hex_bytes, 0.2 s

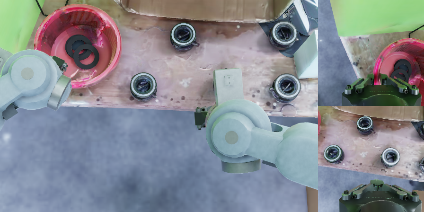R 109 1004 261, -3 94 34, 100 0 9, 0. L -221 1048 344, -6 95 31, 44 -26 86, 15. Camera 1116, 0 97 26, 100 0 0

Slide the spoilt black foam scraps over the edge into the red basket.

800800800800800800FF07ED7E5849800800800FE9
